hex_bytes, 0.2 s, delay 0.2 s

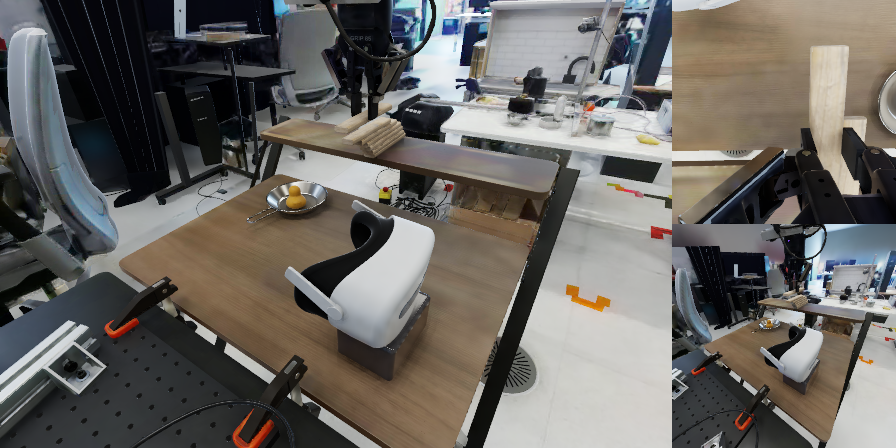R 38 157 562, 0 100 0, -82 0 57, 24. Camera 404, -2 55 84, 100 4 0

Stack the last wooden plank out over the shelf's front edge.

800800800800800800FF2
